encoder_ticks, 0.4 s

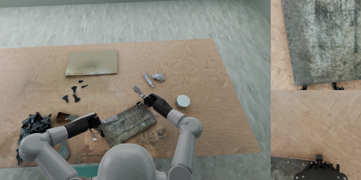R joints 78 27 -102 -64 96 43 -10, 582 -103 18, 37 23 -90, 53 -85 0, 0. L joints -99 46 130 -104 -69 55 -16, 350 223 15, 0 0 -100, -93 -38 0, 69. Camera 80 -37 1216, 46 -3 -89, -7 -100 0
2941,2355,891,1319,3145,2538,1934,0,923,2569,3525,866,1265,2674,1870,69

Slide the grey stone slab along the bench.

2933,2415,901,1258,3125,2541,1932,0,908,2532,3544,897,1312,2640,1806,69
